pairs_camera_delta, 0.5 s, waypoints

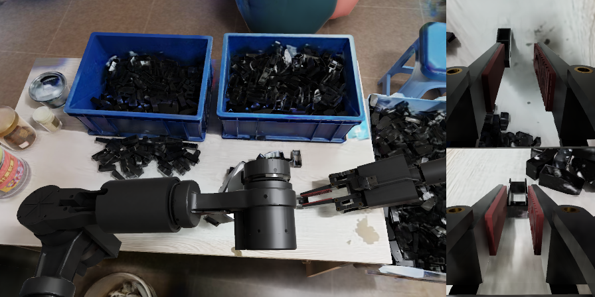R 203 121 740, -84 29 46, -7 -90 44, 18. L -18 134 724, -20 29 93, -47 81 -36, 27. Camera 754, -5 -43 -90

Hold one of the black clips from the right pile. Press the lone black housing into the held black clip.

R: position x=-2 y=+2 z=+1 rotation rx=+0.1 ry=-0.1 rz=-0.1 grip=-18 | L: position x=+3 y=+0 z=-5 rotation rx=+1.0 ry=-2.8 rz=+1.6 grip=+1
